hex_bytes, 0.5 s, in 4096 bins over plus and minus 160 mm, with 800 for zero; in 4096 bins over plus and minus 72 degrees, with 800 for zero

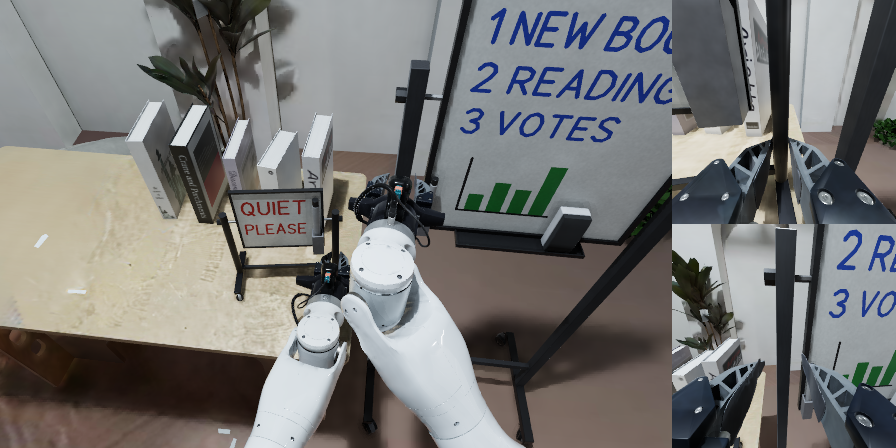R 113 486 518, 23 17 96, 97 0 -24, 44. L -1 775 563, 13 21 97, 99 0 -13, 16. Camera 852, 0 76 65, 100 0 0

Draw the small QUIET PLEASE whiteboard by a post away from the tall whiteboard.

8008008008008008006DE7F87297DD800800800FFF
